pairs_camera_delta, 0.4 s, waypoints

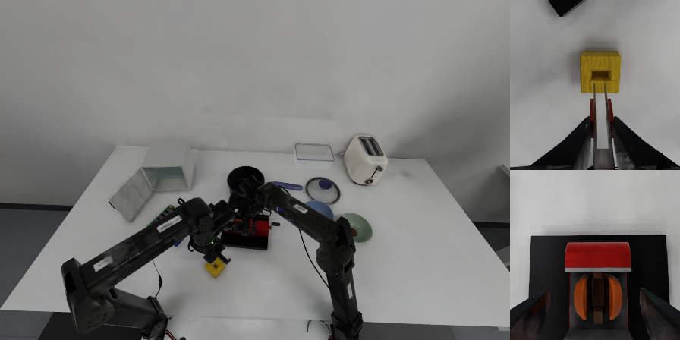R -69 203 825, -50 57 65, 10 -71 69, 68. L -146 271 670, -4 68 73, 77 49 -41, 17. Camera 824, 3 -68 -73

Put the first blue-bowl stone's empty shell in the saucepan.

R: position x=-1 y=+13 z=+18 rotation rx=+0.4 ry=-0.1 rz=+0.4 grip=+1 | L: rotation rx=+0.0 ry=+0.0 rz=+0.1 grip=-3
